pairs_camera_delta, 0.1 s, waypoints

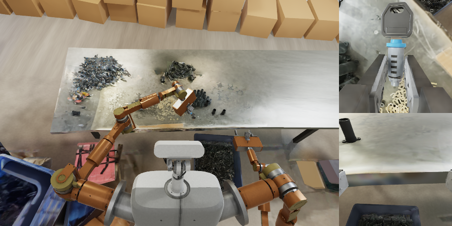R 482 123 1368, 1 -63 78, 100 3 1, 84. L 127 -11 1359, 32 50 80, -65 74 -20, 12. Camera 1284, 2 -49 -87

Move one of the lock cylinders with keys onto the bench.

R: position x=-1 y=+2 z=+1 | L: position x=-1 y=+8 z=+16 rotation rx=-0.2 ry=-0.4 rz=-0.2 grip=-6
